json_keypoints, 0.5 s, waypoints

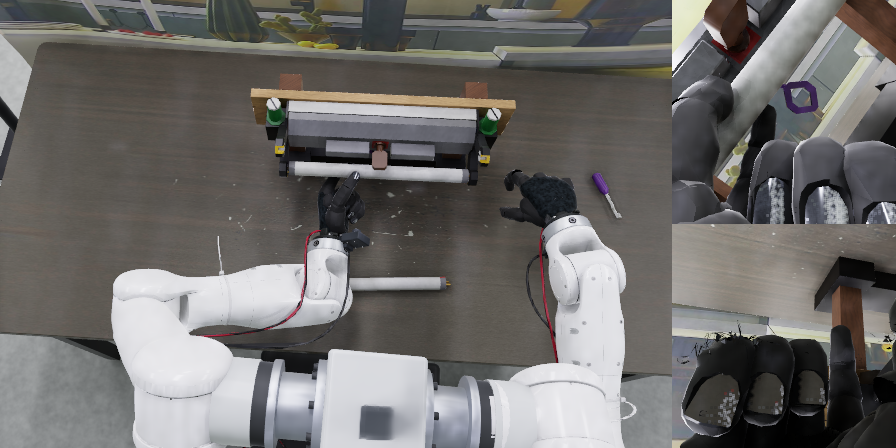R 424 -261 180, 17 58 -80, -98 19 -7, 33, tips -2 -134 204, 2 -172 196, 2 -128 109, 15 -127 98, 24 -125 89. L 454 32 188, 62 -26 74, 75 -10 -66, 20, tips -9 141 190, -4 167 184, -18 123 105, -6 123 92, 0 126 80. Camera -41 48 1253, 34 1 -94, 7 -100 1
{"right": {"points": [402.9, -330.5, 275.7, 449.5, -266.1, 182.0, 397.8, -255.8, 178.2], "thumb": [-1.5, -134.2, 204.2], "index": [2.3, -172.2, 196.2], "middle": [2.3, -128.3, 109.4], "ring": [15.1, -127.2, 97.9], "little": [24.3, -125.1, 89.4]}, "left": {"points": [379.4, 62.8, 99.4, 468.8, 30.2, 175.1, 439.1, 34.1, 201.4], "thumb": [-9.0, 141.4, 190.4], "index": [-4.5, 166.7, 184.1], "middle": [-18.2, 122.7, 104.9], "ring": [-6.2, 123.0, 92.4], "little": [-0.3, 126.0, 80.1]}}

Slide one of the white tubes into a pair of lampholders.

{"right": {"points": [402.9, -330.4, 275.8, 450.5, -266.2, 182.2, 396.9, -255.6, 178.3], "thumb": [-1.0, -133.9, 204.3], "index": [2.6, -171.7, 196.0]}, "left": {"points": [377.7, 62.7, 99.7, 474.8, 28.8, 168.1, 431.4, 35.0, 207.4], "thumb": [-18.7, 135.2, 193.9], "index": [-9.9, 176.1, 188.8], "ring": [-6.0, 123.0, 92.6]}}
